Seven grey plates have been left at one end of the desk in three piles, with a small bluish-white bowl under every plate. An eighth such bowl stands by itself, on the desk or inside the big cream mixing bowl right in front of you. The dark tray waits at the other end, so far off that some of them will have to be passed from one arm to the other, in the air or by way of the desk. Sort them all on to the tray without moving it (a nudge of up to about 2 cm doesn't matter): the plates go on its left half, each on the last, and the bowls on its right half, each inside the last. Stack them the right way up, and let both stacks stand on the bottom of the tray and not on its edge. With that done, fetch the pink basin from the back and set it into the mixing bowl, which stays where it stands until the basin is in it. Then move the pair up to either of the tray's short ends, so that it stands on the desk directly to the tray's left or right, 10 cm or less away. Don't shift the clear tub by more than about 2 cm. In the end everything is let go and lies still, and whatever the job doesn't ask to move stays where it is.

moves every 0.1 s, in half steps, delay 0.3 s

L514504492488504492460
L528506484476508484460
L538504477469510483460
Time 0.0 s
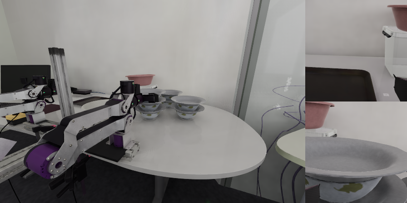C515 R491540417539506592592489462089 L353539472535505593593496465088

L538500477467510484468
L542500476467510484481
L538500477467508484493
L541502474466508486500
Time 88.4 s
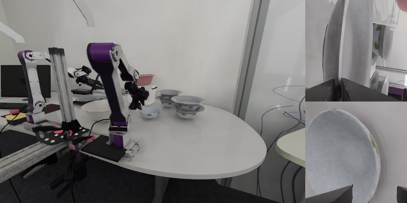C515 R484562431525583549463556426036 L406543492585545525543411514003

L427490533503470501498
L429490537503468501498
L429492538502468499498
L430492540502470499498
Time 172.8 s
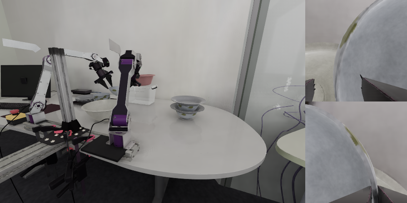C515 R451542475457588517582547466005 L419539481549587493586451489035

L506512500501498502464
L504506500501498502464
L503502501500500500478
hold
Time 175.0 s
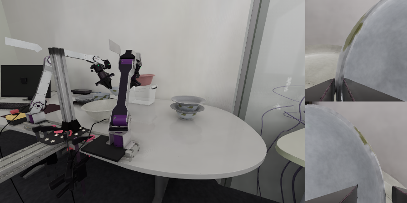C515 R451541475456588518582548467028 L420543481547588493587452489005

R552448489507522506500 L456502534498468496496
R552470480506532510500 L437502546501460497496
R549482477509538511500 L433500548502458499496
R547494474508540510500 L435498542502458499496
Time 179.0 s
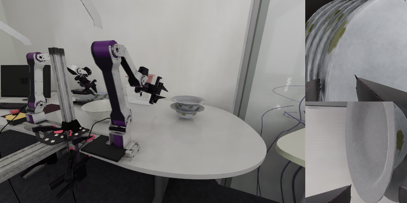C515 R523542437581537546468593481039 L372559518527582551538442572027

R517504495501510497500
R512502497502506499500
R506500500
R504496500 L501496502
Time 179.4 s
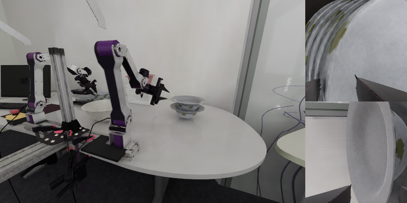C515 R525544436584536541468593484039 L372559517527582550538443573027

R504496500 L501496502
R504496500 L501496502
R504496500 L501496502
R504498500
hold
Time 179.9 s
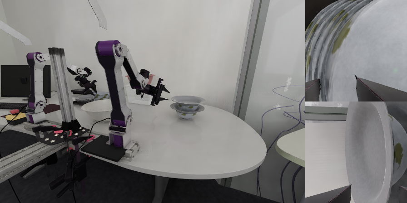C515 R526545436585536540468593484039 L372560517527582550538443573027

hold
hold
hold
R510510504501500497500
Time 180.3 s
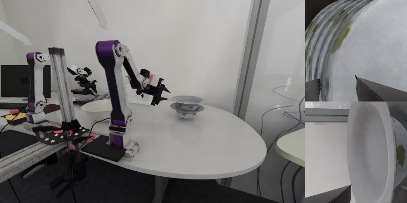C515 R526544435585535539468594485039 L372560517527582550538443573027

R521522509502500495500
R526536506
R526542506
R532538508496502500500
R535538511
R531532511
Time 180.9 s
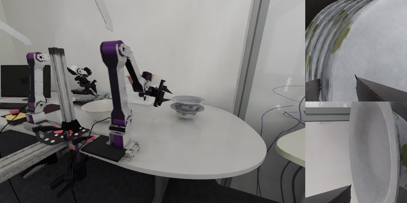C515 R530546437586531541471595488039 L372560517527582550538443573027

R527526508
R520518507497500499483
R516512506499500498483
R508508503497500499468
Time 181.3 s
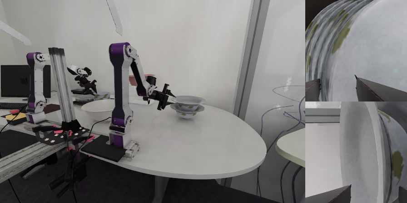C515 R536553440586532540471595487039 L372560517527582550538443573027

R503504501498500501476
R500502500500500500490
hold
hold
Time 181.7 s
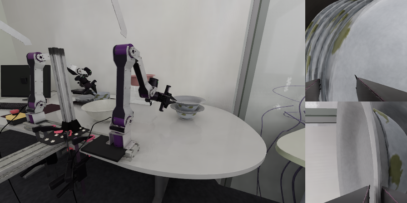C515 R539554441586531539471595487006 L372560517527582550538443573027

hold
R500488500
R500476500
R500462500501498497497
R501450502502498495497
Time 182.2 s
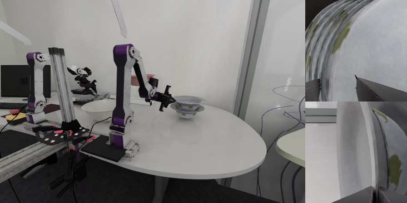C515 R539554441586531539471595487003 L372560517527582550538443573027

R503440501506500493497
R503436503508502494497
R502452504507500495497
R502470504505500496497
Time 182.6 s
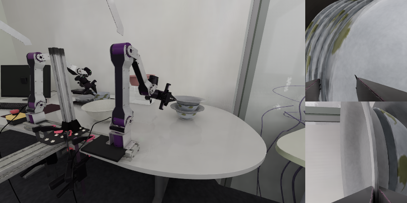C515 R538551440586533539471594484003 L372560517527582550538443573027

R501484502
R501486502
R501486502
R501486502
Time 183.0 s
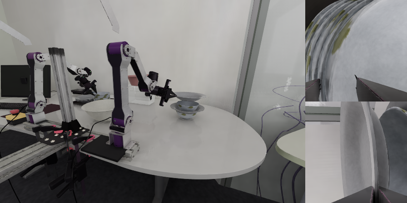C515 R539546441586531540472595486003 L372560517527582550538443573027

R501488502
R501490502
R500494500
hold
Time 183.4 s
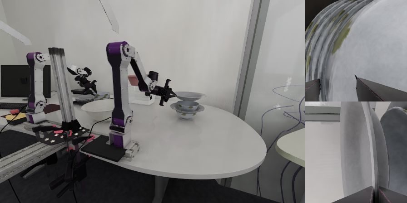C515 R539545441586531540473595486003 L372560517527582550538443573027

hold
hold
hold
hold
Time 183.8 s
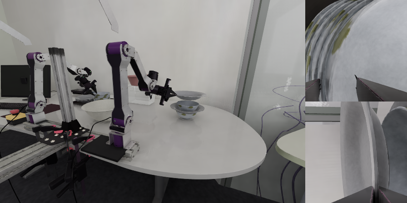C515 R539544441587530540473595487003 L372560517527582550538443573027

R478492505500486500497 L494476485
R458484509501470497497 L485452469
R443486513504462498497 L499440457507504497500
R441492510504462498497 L516442450513508495500
R439498510504460498497 L536458441512512493513
R439500510504460498497 L549468440514514492513
R441500510504462498497 L554474443516516491507
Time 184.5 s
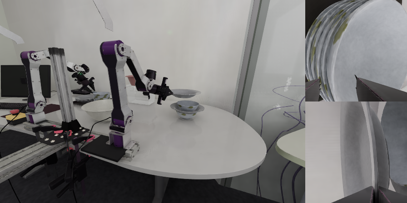C515 R533542442580529553477596484003 L370553513527582551538442572027

R443502509502462499497 L557478444516516491500
R443502509504462498497 L557480444515516489500
R445502508504462498497 L559482445515516489500
R446500510504462498497 L559484445515516489500
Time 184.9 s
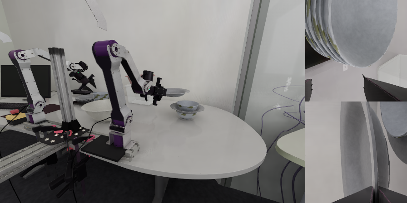C515 R521542445562527573483596479003 L378547503535576555541435564039

R446500510504462498497 L558484443513516490500
R446498512504464500497 L558484443512516488500
R446498512503464501497 L559482445514516487500
R445500514502462499497 L560484447512516488500
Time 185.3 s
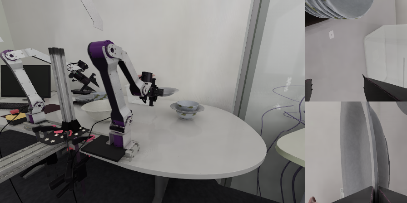C515 R508542448537525590491597477003 L390544492547566558542425552039

R444500517500462500497 L559484445512516488500
R444506521498462501497 L562484446512516488500
R442508527496460502497 L561484444512516488500
R438514528494460502497 L562484446510516487500
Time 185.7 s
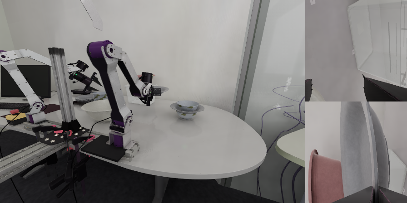C515 R496542451512523597497597478003 L401540482557557559540418541039

R439514530493460503497 L560486447510518487500
R460512519494476502497 L537492465506512493500
R466510517494478502497 L533498469504508494500
R459510517494474500497 L537498469506508493500
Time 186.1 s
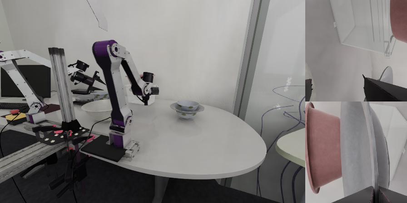C515 R487542455490523597503597477003 L411537474566548557537412531039

R458510518494474502497 L541498468506510493500
R472508512496484502497 L526502478503506497500
R477508507496486502497 L522504484501506497500
R475508508496484502497 L522504486502504495500
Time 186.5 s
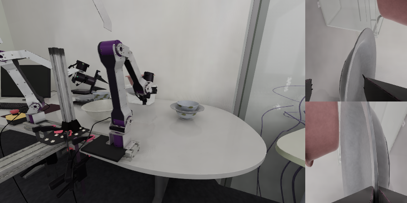C515 R478543459472526592508597475003 L420534467574540554533408523039

R475506508497484503497 L522506486503504497500
R478508505497488503497 L519508488
R480508504496488502497 L518506490501504497500
R480508504496488502497 L518502490
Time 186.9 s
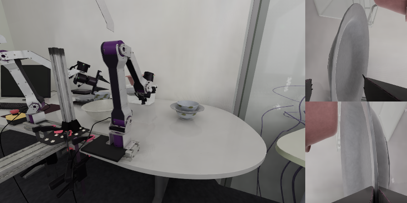C515 R474544461464527589511596476003 L424534465576537553530407520039

R480504504497488503497 L518502490501504497500
R482506503497488503497 L517502489
R486506502496492502497 L512500493
R491506499 L507498495
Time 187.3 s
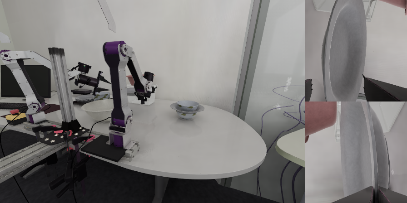C515 R472544462459527587512596476003 L427535463578535552530406519039

R493504499 L504498498
R496504500 L504498498
R496504500 L503498497
R496504500 L503498497
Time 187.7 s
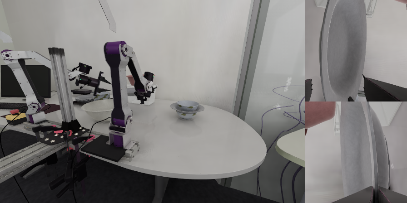C515 R470544462456527585513596476003 L428535463578535551530407519039

R495504498
R496502500
hold
hold
hold
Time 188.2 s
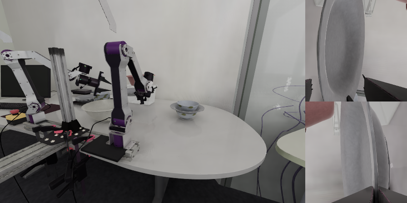C515 R470545462455528585512596475003 L428535462578535551530406519039

hold
L515514511503500497500
L531528522504500494500
L522536517
L520538517
L523528519
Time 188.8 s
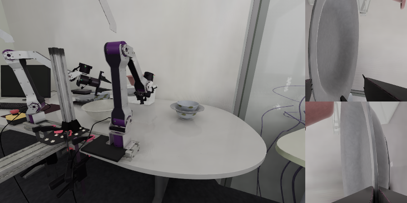C515 R470545462455528585512596475003 L431535463580531552526405517039

L524524520
L514522513
L512516512
L514512512502502499500
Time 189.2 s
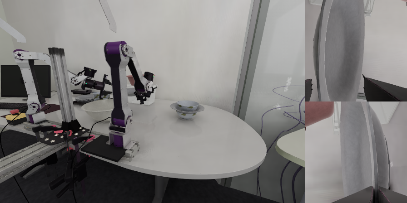C515 R470545462455528585512596475003 L435540466580531552526405517039

L512512512
L509514511
L509512511
L511508511
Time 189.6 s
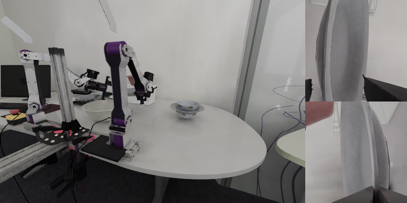C515 R470545462455528585512596475003 L438542468580531552526405517039

L511510511
L507508506
L502504504501500502460
L499502503501500502460
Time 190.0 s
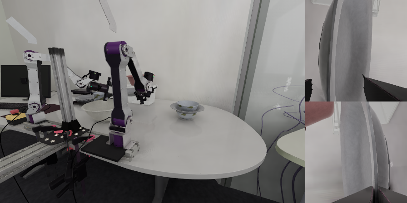C515 R470545462455528585512596475003 L440544469580531552526405517039

L499500503501500502475
L499498503500502500495
hold
hold
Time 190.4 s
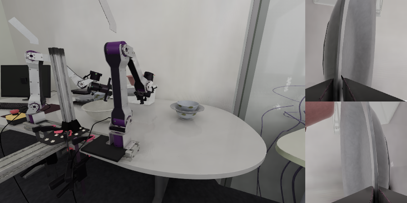C515 R470544462455528585512596475003 L441546470579532552526405518005

hold
hold
hold
hold
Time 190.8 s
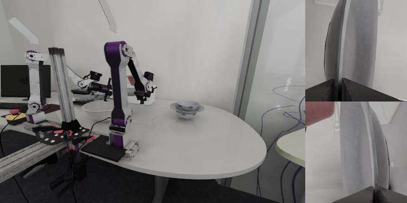C515 R470544462455528585513596475003 L441546470580532551526405518004

hold
R500502500500500500527
R500502500500500500527
R502502499500500500519
L502496499
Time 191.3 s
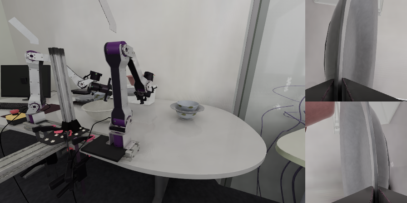C515 R470544462455528585513596475007 L441546470580532551527405517004

L502496499
L502496499
L502496499
hold
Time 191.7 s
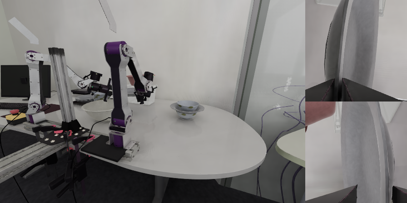C515 R469544462454527585513596476029 L440546470579533551528406517004

hold
R513494475
R527490450
R544488440497508499500 L476500515500492500497
R549488442497514497500 L449500528501486502497
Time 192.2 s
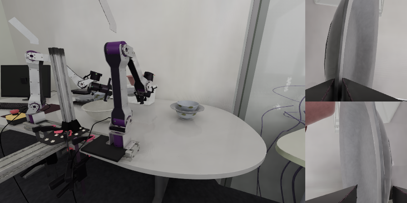C515 R470544461454527584513596476029 L441546470580532551527405517004

R556490457492524497500 L429496538499480503497
R560494468489534494500 L426488540497478503497
R561496479486538493506 L426484535497478503497
R556496483487536495506 L428480535497480503497
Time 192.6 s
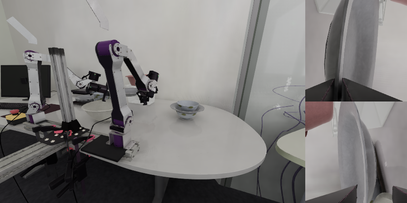C515 R477543451458530586512595472029 L435546473577533555527406518004

R554496488485536495500 L427480533497478503497
R555496492485538495500 L427478533496478502497
R552494494486536497500 L426480531496478502497
R548496495485534500500 L426480531496478502497
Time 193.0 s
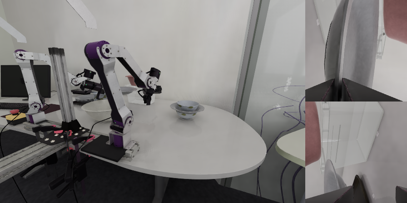C515 R487544447478539590508592462034 L424544479569536563527407523004

R548498495485534500500 L424486532498480501497
R546496496485534500500 L424488532502480499497
R546498496484534503500 L425496534502480499497
R545498498484534504500 L427502533502482499497
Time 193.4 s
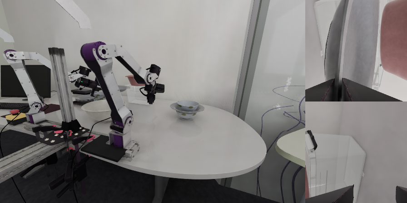C515 R498545445502549587498587451034 L410541485559538571525408529004

R546500496484534504500 L427506537502482499497
R545502494483534505500 L430504540504482498497
R547502493483534507500 L431504542504482498497
R546500496486534508500 L433504541502482499497
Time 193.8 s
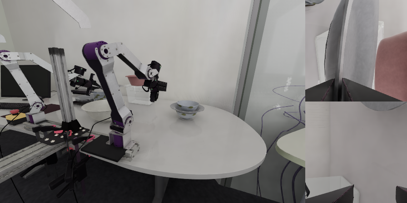C515 R509544444525559576481580444034 L395540492549537579519407531004

R547502493486534508500 L434506543502480499497
R549502492484534509500 L434504545502480499497
R549502492485534511500 L434508545501482502497
R553502493487536510500 L434510545501482502497
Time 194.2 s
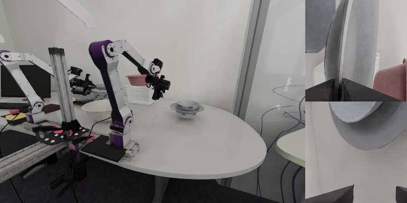C515 R519545442539568562463573443034 L383541500540534585514406531004

R555506492488536512500 L434506545500482500497
R555508492488536512500 L435506547500482500497
R558516493488536512500 L435504547501482502497
R559524497488534514500 L436506549501482502497
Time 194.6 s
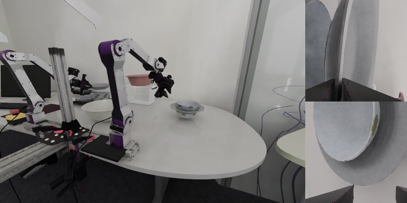C515 R528545440546576545444565448034 L370542508529533590510406532004

R538520497492520508500 L435508547500484500497
R519510499494506502500 L435508547500484500497
R506502498 L433510548500482500497
R503498497 L435510547500484500497
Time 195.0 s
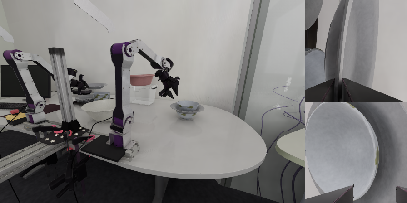C515 R537548439548582530429557458034 L358542517518533593506406532004

R503500497 L437514546500486500497
R501502497 L434516545498486501497
L435524542496490502497
L437528542496494502497
